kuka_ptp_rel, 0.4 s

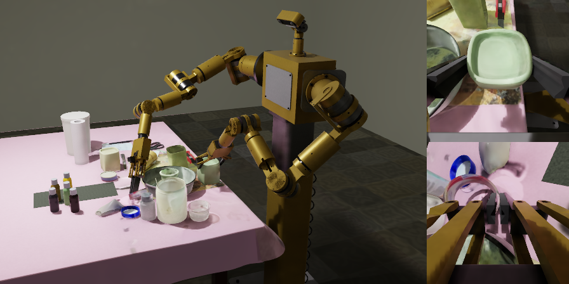R joints -24 85 57 -19 58 55 -8, 668 -14 31, 31 52 -80, 39 -83 -39, 5. L joints 45 88 -36 -99 -45 77 3, 326 -56 80, 3 -71 -71, -100 -6 1, 86. Camera 927 1681 861, -32 -88 -34, -94 34 0

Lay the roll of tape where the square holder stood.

R: PTP_REL {A1 0.10, A2 0.04, A3 0.08, A4 -0.10, A5 -0.03, A6 -0.11, A7 -0.02}
R: GRIP(0.0)
L: PTP_REL {A1 0.07, A2 -0.01, A3 0.00, A4 -0.16, A5 0.11, A6 -0.04, A7 -0.04}
L: GRIP(49.9)
